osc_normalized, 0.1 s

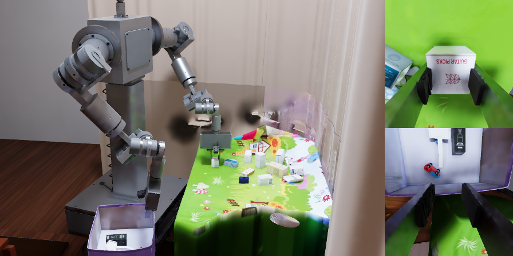R 323 -545 90, -26 10 -96, -38 90 20, 34. L 392 122 25, 0 0 -100, -94 -34 0, 33. Camera 943 -1737 923, -32 88 -34, 94 34 0

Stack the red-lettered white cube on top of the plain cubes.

[0.000, 0.000, 0.000, 0.000, 0.000, 0.000, 0.29, 0.002, 0.001, 0.106, 0.000, 0.000, 0.000, 0.39]
